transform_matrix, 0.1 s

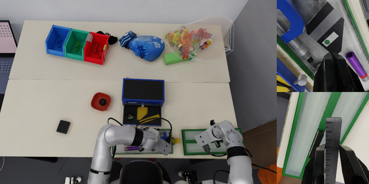R 233 -299 108, 2 0 -100, 91 42 2, 16. L 205 -39 58, 1 0 -100, -88 47 -1, 0. Camera 63 20 1018, 37 0 -93, 3 -100 2
right matrix: -0.415 0.910 0.017 0.233 0.910 0.415 0.002 -0.299 -0.005 0.016 -1.000 0.108; gripper: 0.016
left matrix: -0.474 -0.881 0.005 0.205 -0.881 0.474 -0.005 -0.039 0.002 -0.007 -1.000 0.058; gripper: 0.000

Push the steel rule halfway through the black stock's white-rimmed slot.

right matrix: -0.417 0.909 0.018 0.233 0.909 0.417 0.003 -0.299 -0.005 0.017 -1.000 0.108; gripper: 0.000
left matrix: -0.475 -0.880 0.006 0.202 -0.880 0.475 -0.006 -0.044 0.002 -0.007 -1.000 0.054
